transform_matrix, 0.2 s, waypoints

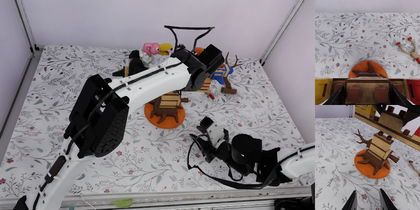R 239 -52 105, 78 53 -34, 61 -75 25, 35. L 403 16 184, 71 1 -71, 0 -100 -1, 63. Camera -122 206 699, 62 -18 -77, -10 -98 15
right matrix: 0.124 0.613 0.780 0.239 0.401 -0.750 0.526 -0.052 0.908 0.247 -0.339 0.105; gripper: 0.035
left matrix: 0.708 0.004 0.707 0.403 -0.002 -1.000 0.007 0.016 0.707 -0.006 -0.708 0.184; gripper: 0.063

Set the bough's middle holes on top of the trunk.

right matrix: 0.125 0.615 0.778 0.240 0.406 -0.748 0.526 -0.052 0.905 0.250 -0.343 0.106
left matrix: 0.706 0.007 0.708 0.403 0.001 -1.000 0.008 0.016 0.709 -0.005 -0.706 0.178; gripper: 0.050
